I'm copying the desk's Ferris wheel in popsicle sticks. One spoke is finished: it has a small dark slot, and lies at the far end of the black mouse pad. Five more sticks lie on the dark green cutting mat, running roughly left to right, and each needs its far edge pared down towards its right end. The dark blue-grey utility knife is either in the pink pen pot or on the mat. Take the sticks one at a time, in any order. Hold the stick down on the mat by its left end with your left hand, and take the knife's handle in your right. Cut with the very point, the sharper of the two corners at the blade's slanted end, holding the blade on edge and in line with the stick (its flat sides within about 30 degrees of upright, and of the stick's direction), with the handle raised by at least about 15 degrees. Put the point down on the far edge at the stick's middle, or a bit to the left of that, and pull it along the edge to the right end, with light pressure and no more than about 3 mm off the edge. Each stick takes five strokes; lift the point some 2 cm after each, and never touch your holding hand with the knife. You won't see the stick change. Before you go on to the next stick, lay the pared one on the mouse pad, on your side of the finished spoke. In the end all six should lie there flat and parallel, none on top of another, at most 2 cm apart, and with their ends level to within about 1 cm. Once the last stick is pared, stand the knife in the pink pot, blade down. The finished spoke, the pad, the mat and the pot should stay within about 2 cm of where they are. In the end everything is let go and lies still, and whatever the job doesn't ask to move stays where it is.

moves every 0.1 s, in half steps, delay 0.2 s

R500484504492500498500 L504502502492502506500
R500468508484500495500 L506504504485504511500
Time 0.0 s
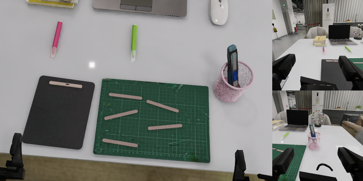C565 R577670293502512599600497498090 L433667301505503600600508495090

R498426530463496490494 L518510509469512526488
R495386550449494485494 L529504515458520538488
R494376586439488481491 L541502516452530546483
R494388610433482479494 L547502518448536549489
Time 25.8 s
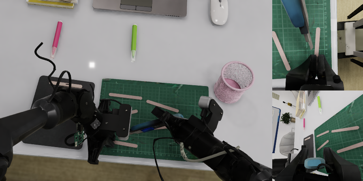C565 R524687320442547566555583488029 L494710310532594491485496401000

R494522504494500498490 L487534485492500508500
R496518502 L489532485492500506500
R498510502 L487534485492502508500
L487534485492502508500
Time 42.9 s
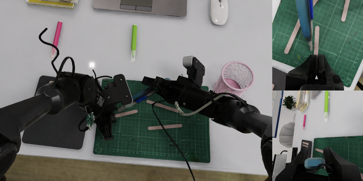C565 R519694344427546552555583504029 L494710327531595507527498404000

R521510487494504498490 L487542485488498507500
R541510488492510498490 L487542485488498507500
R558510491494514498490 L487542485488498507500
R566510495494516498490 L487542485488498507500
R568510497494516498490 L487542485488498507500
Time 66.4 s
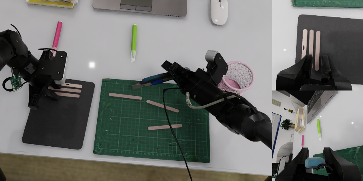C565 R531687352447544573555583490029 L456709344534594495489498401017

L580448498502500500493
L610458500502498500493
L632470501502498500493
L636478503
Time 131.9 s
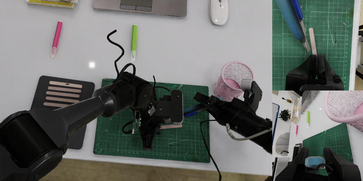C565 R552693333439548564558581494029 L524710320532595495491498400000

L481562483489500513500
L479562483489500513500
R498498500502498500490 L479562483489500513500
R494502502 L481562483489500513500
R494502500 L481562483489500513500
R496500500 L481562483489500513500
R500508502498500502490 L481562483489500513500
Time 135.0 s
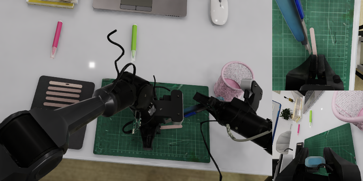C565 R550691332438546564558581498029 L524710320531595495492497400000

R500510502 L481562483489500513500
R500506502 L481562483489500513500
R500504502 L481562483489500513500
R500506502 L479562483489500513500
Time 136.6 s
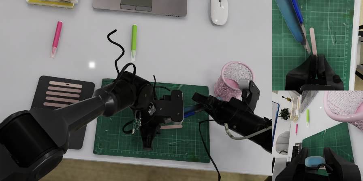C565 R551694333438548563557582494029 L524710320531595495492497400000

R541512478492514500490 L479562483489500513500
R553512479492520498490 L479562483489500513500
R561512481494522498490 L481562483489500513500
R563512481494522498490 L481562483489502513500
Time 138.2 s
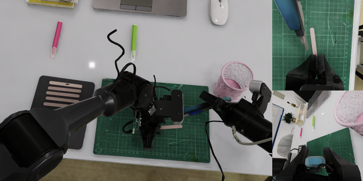C565 R553686331440543568558581500029 L524710320531595494492497400000

R496528506492498500490 L479562483491500512500
R500520504494500498490 L479562483489500513500
R500512502 L479562485491500512500
R502506502 L479562483491500512500
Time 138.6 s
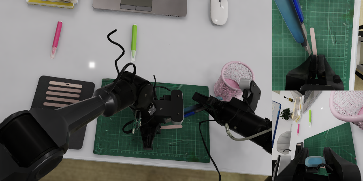C565 R550692333438546563557582496029 L524710320531595494492497400000

R504504502 L479562483491500512500
R504504502 L479562485489500513500
R502502502 L479562485491500512500
L479562485491500512500
L479562483489500513500
L479562485489500513500
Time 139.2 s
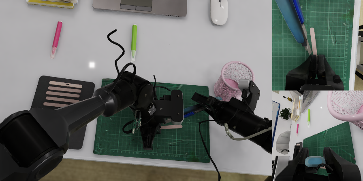C565 R550693333438547563558582496029 L524710320531595494492497400000

L479562483491500512500
L479562483491500512500
L479562483489500513500
R500506500498500502490 L479562485489500513500
R500512502496500502490 L479562483491500512500
R502512498 L479562483491500512500
R504510494496500502490 L479562483489500513500
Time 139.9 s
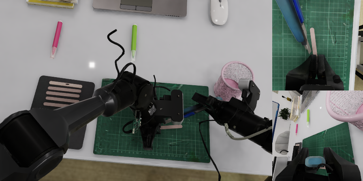C565 R551694333438548563558581495029 L524710320531595494492497400000

R511510487494504500490 L479562485491500512500
R521512481494508500490 L479562483491500512500
R539514478492514500490 L479562483489500513500
R555514477492518500490 L479562485489500513500
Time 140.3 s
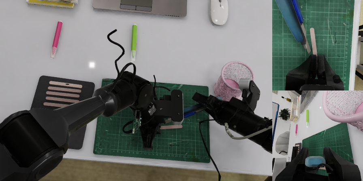C565 R551694333439548563557582493029 L524710320531595494492497400000

R563512479494522498490 L479562485491500512500
R563510479494522498490 L479562483491500512500
R559510479496520498490 L479562483489500513500
R559510481496520498490 L479562483489500513500
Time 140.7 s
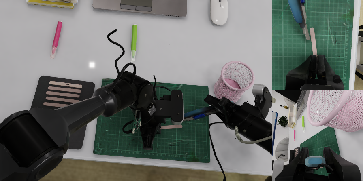C565 R560695332446549568554582484029 L524710320531595494492497400000

R537486482504512494490 L479562483491500512500
R515464485514504491490 L479562483491500512500
R473444487521490489490 L479562483489500513500
R443434487525478489490 L479562485489500513500
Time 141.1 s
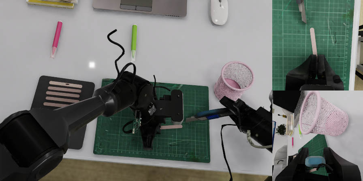C565 R568694330454549574553582479029 L524710320531595494492497400000

R418462496516470495490 L479562485491500512500
R408494507504466500490 L479562483491500512500
R425522514494470502490 L479562483489500513500
R447540517488478503490 L479562485489500513500
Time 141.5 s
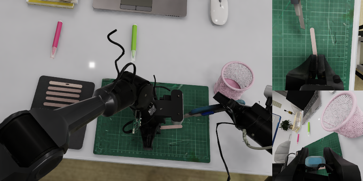C565 R560685330448543574559581494029 L524710320531595494492497400000

R473542511488488503490 L479562483491500512500
R484536507490494503490 L479562483491500512500
R492524504492496502490 L479562483489500513500
R494518502494496502490 L479562485489500513500
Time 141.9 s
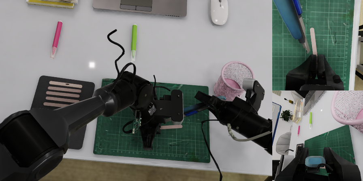C565 R551690332440546565558581497029 L524710320531595494492497400000

R496510502 L479562483491500512500
R496506498 L479562483491500512500
R496502496 L479562483489500513500
R496500496 L479562485491500512500
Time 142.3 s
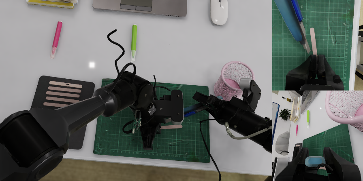C565 R551693333439548563558581495029 L524710320531595494492497400000

R496500496 L479562483491500512500
R496500496 L479562483489500513500
R496500498 L479562485489500513500
L479562483491500512500
L479562483491500512500
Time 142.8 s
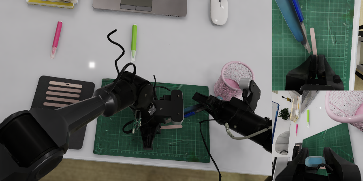C565 R551694333438548563558581495029 L524710320531595494492497400000

L479562483491500512500
R502506500 L479562485491500512500
R504514500496502500490 L479562485489500513500
R506514498 L479562485491500512500
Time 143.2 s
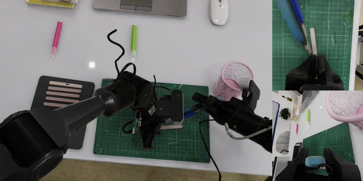C565 R550694333438548562557582495029 L524710320531595494492497400000

R508512494496504498490 L479560483491500512500
R517512489496508498490 L479562483489500513500
R527514483494510498490 L477562485489500513500
R545516480492518498490 L479562485491500512500
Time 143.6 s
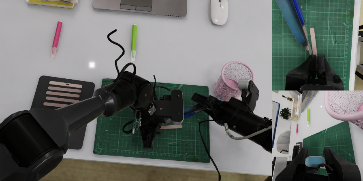C565 R550694333437547562556582494029 L524710320531595494492497400000

R557514479492520498490 L479562483491502512500
R563512479494524498490 L479562483489500513500
R565512481494524496490 L479562483491500512500
R563510483496524496490 L479562483491500512500
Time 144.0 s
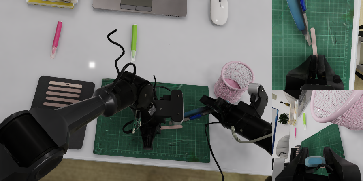C565 R557695331442548566554583487029 L524710320531595494492497400000

R563510485496524496490 L479562483489500513500
R543486486504516494490 L477562483489500513500
R523464489513508489490 L479562483491500512500
R484444491521494487490 L479562483491502512500
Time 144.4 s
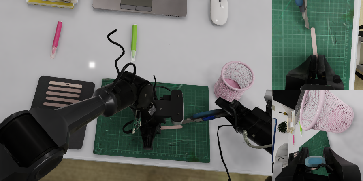C565 R566695330451549572552583479029 L524710320531595494492497400000

R451436490523482487490 L479562483491502512500
R424464500514472491490 L479562483491500512500
R412496508504468496490 L479562483489500513500
R433526517494476500490 L477562485489500513500
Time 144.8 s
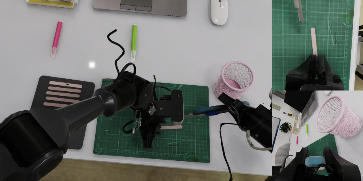C565 R563686330450543575557581492029 L524710320531595494492497400000

R457546520486484501490 L477562485491500512500
R481544517486492501490 L479562483491502512500
R493536514490498501490 L479562483489502513500
R498526508492500500490 L479562483491500512500
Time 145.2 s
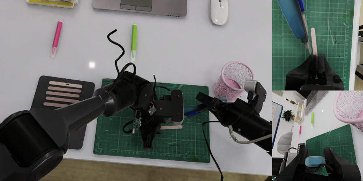C565 R551689331439544565558582499029 L524710320531595494492497400000

R500522504494500498490 L479562483491500512500
R504512504 L479562483489500513500
R504506504 L479562483491500512500
R504504504 L479562483491500512500
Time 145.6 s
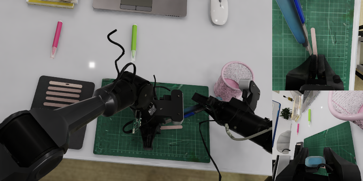C565 R550693333437547562557582496029 L524710320531595494492497400000

R504504502 L479562483491500512500
R504506502 L477562485491500512500
R504506500 L477562485489500513500
R504504500 L477562485491500512500
L479562483491502512500
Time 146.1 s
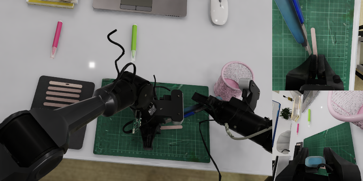C565 R550693333437547562557582496029 L524710320531595494492497400000

L479562481489502513500
L479562483491500512500
L479562483491500512500
R500506500 L479562483489500513500
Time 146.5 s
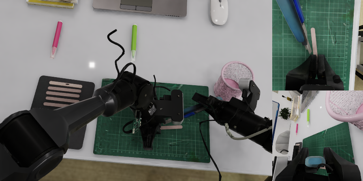C565 R551694333438548562558582495029 L524710320531595494492497400000

R500510500496500500490 L477562483489500513500
R502512496 L479562483491500512500
R502510494496502502490 L479562483491502512500
R511510487496506502490 L479562483491502512500
R521512481494510502490 L479562483491500512500
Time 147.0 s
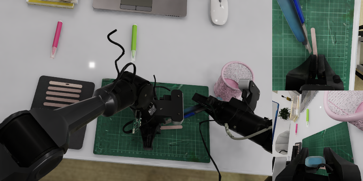C565 R551694333438548562558582494029 L524710320531595494492497400000

R541512480492516500490 L479562483489500513500
R555512479494520498490 L477562483491500512500
R563510479494522498490 L477562485491500512500
R565510481494522498490 L479562483491500512500
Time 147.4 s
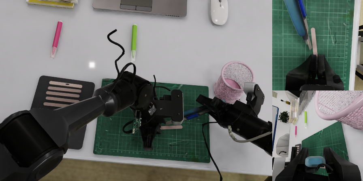C565 R555695332441548565555583489029 L524710320531595494492497400000

R563510483496522498490 L479562483491500512500
R559510481496520498490 L479562483491500512500
R537486484504512494490 L477562485491500512500
R517462487514506491490 L477562485489500513500
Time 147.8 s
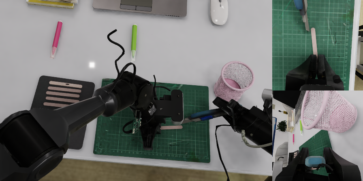C565 R565695330450549571553583480029 L524710320531595494492497400000

R503446484519502489490 L490522495496500504500
R497440478521500489490 L500484504504500498500
R497462482514500493490 L502486502504492498514
R499486488 L504490502504482498512
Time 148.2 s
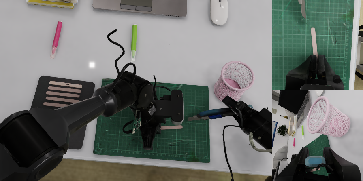C565 R569689329456546577556581484029 L524710320531595495492497400000

R500500492 L504494504502476496520
R500504494 L506498500502474496512
R500504494 L506502496502482498506
R500504494 L506502496502492500500
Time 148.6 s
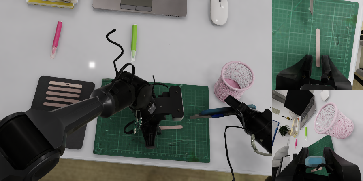C565 R568685327457543579558580488029 L524708321533594499502499400020

R500504496 L504502498
L504502498
L504502498
L504502498
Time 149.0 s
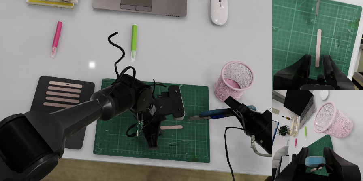C565 R569685327457544579558580487029 L524708321533594502508499400023

L504502498
hold
hold
hold
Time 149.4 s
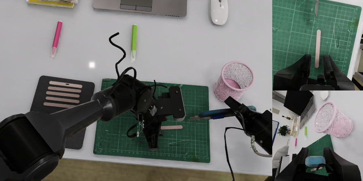C565 R568685327457543579558580487029 L525708321533594502507499400023

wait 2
L500508500
L502516500498502502500
L500524498496502504500
L498530496494502506500
L498528496494502506500
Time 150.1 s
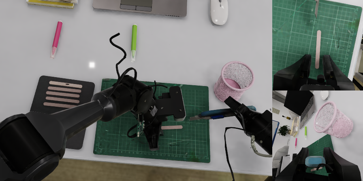C565 R568685327457543579558581488029 L525709321533594502507500400023

L498524496494502504500
L496524494494502504500
L496524494494502504500
L496524494494502504477
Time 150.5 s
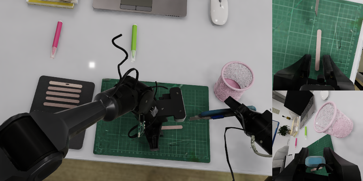C565 R568685327457543579558581488029 L525710321532595501507499400023

L496524494494502504477
L494524492494502506491
L493524490494502506493
L493522490494500504493
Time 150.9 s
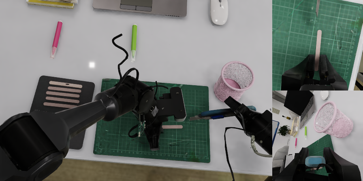C565 R568685327457543579558581488029 L526710321532595502507499400008

L493522490494500506493
R498488496504500496490 L496508494496502502493
R494478494510500492490 L498492496500502500493
R487452489521500477490 L500476498502502496493
R483432483532500464490 L504460500504500494493
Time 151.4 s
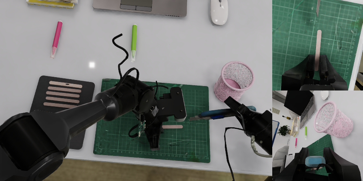C565 R568685326457543580558580488029 L526710321532595502507499400008

R481420481538500454490 L480446503504502494493
R481418479539502450490 L456434506504502496493
R483420485537504448490 L419442512502506498493
R487422489533506446490 L387456520500506498493
